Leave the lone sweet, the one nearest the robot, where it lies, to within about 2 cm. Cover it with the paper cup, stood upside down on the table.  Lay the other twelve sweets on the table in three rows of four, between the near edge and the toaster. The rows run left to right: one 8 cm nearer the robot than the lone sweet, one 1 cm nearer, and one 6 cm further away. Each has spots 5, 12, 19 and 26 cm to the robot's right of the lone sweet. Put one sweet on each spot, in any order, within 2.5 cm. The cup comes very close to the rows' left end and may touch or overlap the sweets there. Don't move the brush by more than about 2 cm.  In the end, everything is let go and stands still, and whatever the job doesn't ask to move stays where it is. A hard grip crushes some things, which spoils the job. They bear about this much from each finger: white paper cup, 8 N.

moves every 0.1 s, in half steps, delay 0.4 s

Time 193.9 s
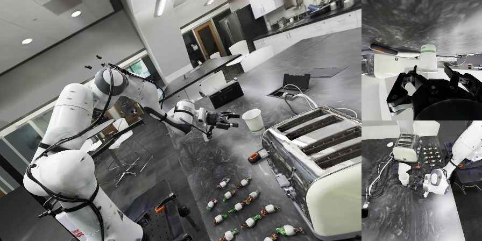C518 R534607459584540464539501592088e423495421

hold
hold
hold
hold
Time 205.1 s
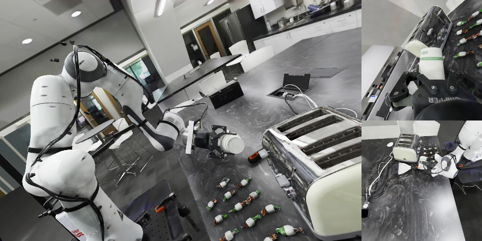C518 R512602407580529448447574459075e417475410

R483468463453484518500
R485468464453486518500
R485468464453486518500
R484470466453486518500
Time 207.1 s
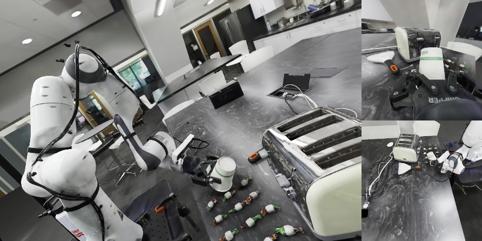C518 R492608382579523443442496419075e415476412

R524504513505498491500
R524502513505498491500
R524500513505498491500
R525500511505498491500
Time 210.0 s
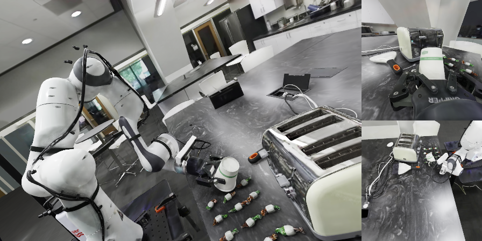C518 R495611384580521444443500418075e416480415

R480518516
R482518514
R480518514
R480518514
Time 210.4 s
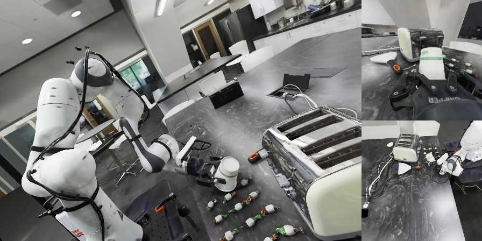C518 R495611384581520444443500418075e416481415

R480518512
R478520513
R478520513
R478520511
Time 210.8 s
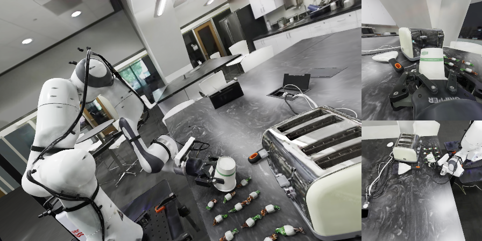C518 R494612385581520445444500417075e416481416

R483518508
R485516506
R487514504
R490512503
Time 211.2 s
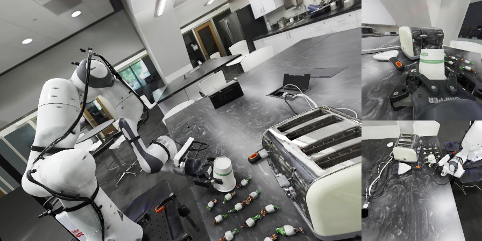C518 R492613387581520445444500417076e416482416

R490512503
R490512501
R490510501
R492510501
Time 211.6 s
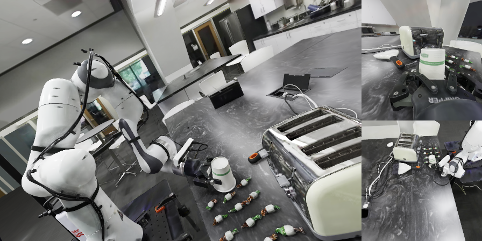C518 R491614388581520445444500417076e416482417

R492510501
R492510501
R492510501
R492510501
R492510501
R492510501
R494508499
R496506497
R499504496
R501502496
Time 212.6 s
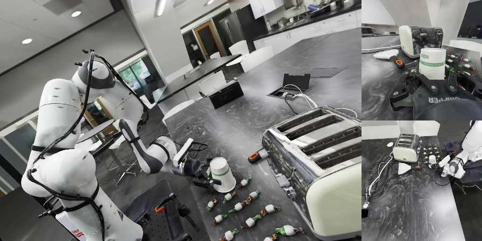C518 R491614388581520444443500418076e415483417

R501500496
hold
hold
hold
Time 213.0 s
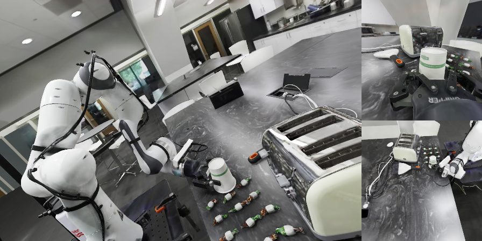C518 R490615388581520445443500418076e415484418

R500498498502500500513
R500498498502500500513
R502498498502500500511
R502494498
R504492499
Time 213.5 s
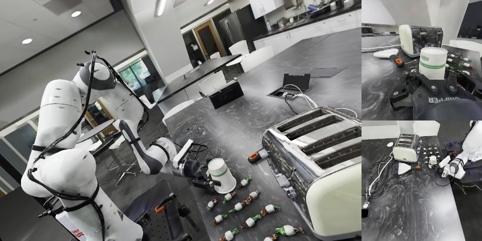C518 R490615388581520445443500418077e415484418

R504492501
R504492501
R504492501
R504492501
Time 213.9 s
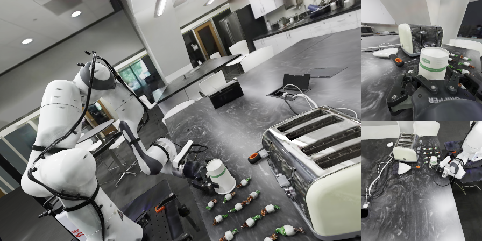C518 R489616388580521444443500418088e415484418

R504490501
R504490501
R486486512
R469482524
R448468540
R435450552
R434436554
R444398541494498499500
R456366529494498499500
R470354514494498501500
R477354503
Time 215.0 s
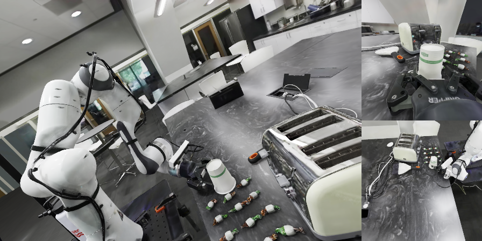C518 R482616394580523444442502418088e411481417

R480374495
R483394492
R483424490
R487446490494498499500
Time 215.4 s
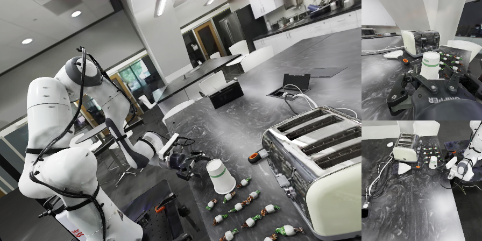C518 R477602399580522444443502418088e406472411

R489462491492498499500
R491470493492498499500
R493472495492498499500
R493472495492498499500
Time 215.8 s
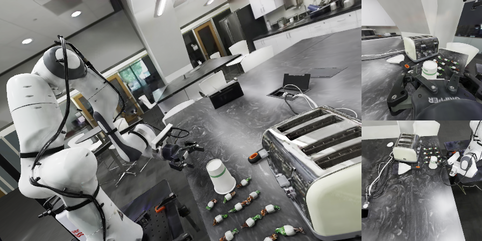C518 R476593399580523444442502418088e404464403

R495472495492498499500
R495472495492498499500
R495472495494498499500
R495472495494498499500
R495472495494498499500
R495472495494498499500
R494472497494498499500
R494474497
R494480499
R494486499
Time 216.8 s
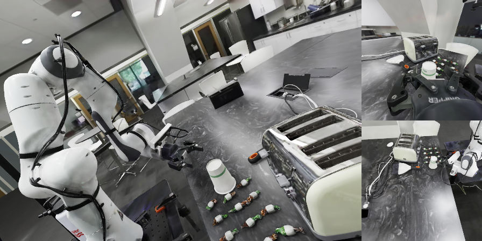C518 R476592399580523444443502418088e403463401

R496488499
R496490499
R496490499
R498490500
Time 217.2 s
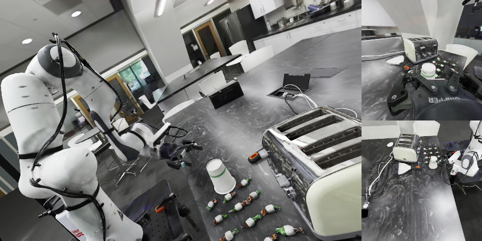C518 R476590398580522445443501418088e403462400

R498490500
R498490500
R498492500
R498492500
R498492500
R498494500
